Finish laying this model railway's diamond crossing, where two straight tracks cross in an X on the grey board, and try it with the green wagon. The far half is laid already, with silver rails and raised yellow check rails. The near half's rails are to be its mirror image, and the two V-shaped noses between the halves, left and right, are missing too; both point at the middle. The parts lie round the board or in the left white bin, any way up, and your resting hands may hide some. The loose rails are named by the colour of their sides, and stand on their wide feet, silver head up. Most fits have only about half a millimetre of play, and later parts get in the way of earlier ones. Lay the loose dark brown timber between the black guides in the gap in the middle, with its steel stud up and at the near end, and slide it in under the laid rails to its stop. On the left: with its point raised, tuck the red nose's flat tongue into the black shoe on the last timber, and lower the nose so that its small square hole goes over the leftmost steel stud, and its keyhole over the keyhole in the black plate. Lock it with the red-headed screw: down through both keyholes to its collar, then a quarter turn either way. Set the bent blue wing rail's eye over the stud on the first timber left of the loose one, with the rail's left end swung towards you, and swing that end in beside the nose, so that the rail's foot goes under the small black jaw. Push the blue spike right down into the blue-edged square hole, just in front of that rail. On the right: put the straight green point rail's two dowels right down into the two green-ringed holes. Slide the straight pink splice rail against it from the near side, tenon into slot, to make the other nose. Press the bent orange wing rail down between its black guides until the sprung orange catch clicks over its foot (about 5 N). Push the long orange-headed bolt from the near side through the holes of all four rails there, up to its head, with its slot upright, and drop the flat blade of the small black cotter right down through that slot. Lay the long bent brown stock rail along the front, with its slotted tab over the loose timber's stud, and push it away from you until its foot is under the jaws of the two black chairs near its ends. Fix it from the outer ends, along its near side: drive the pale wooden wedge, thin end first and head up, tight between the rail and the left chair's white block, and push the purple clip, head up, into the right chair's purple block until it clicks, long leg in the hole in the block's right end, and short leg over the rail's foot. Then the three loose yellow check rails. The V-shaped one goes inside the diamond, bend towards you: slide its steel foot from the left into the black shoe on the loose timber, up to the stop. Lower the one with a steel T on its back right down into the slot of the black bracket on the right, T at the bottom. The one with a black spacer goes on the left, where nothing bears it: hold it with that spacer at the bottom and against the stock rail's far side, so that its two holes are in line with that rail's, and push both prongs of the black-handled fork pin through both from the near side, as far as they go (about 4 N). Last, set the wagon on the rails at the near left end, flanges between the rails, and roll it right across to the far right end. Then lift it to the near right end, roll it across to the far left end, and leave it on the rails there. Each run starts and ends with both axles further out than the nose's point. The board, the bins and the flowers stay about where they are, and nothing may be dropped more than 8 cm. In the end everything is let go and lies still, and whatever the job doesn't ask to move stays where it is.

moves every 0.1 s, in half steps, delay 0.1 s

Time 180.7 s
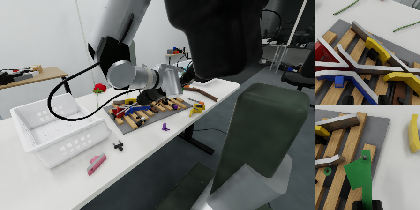C529 R535594474445581520558519579012e615496471 L475588421442559556554477581029e466524347

R482490486492498502490 L510484512504502486500
R476486485492498504490e496500502 L512478514504502486500
R478486483492498504490e496502502 L512478514504502486500
R482490486494500504490 L508486510504502490500
R482490486492500504490 L506486510504502490500
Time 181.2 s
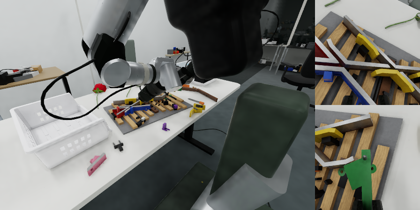C529 R531592470443581514556526579012e614495472 L478584424450564558552469579029e463523346

R478490483490500504490 L510484512504502486500
R476486481492498504490 L512478516506502484500
R476486483492498504490 L512478514506502484500
R482490488494498504490 L508484510504500490500
R482490488494498504490 L508486510502500490500
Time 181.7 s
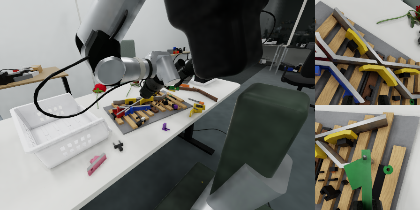C529 R527589466441580508555533577012e612495474 L482580426459568561549460577029e460521345

R480490482490498502490 L512484512504502484500
R476486481490498504490 L510480516506504484500
R476484485492498504490 L510480514504502486500
R484490488494500504490 L508486510504500490500e498498492
R482490488494498504490 L508486512504502488500e498498492
